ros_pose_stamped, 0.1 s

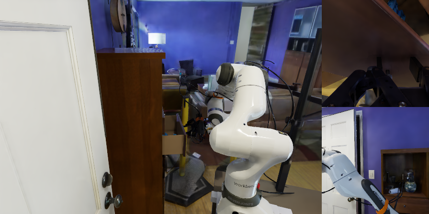R 595 325 -561, 11 90 -43, 66 26 70, 46. Camera -618 113 102, 88 29 -37, 31 -95 0
pose: {position: {x: 0.5954, y: 0.3255, z: -0.5609}, orientation: {x: -0.329, y: -0.779, z: -0.514, w: 0.146}}
gripper: {position: 0.0456}

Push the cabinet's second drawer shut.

pose: {position: {x: 0.5708, y: 0.3706, z: -0.5609}, orientation: {x: -0.325, y: -0.782, z: -0.514, w: 0.134}}
gripper: {position: 0.0449}
